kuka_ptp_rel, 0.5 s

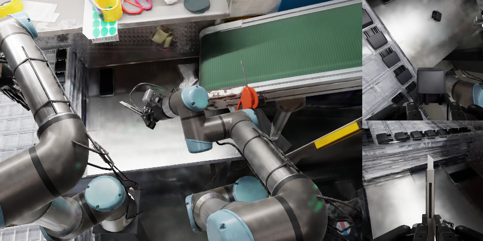R joints 106 -113 142 -149 -62 -232, 295 122 212, 30 57 -77, 94 -31 14, 13. L joints 123 -97 92 -63 -103 -117, 239 472 345, -20 -39 -90, -41 -80 44, 36. Camera -324 -17 1190, 52 1 -85, 1 -100 0

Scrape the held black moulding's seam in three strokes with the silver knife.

R: GRIP(0.2)
L: PTP_REL {A1 -15.60, A2 -2.18, A3 16.88, A4 -3.68, A5 -18.01, A6 -7.96}
L: GRIP(0.0)
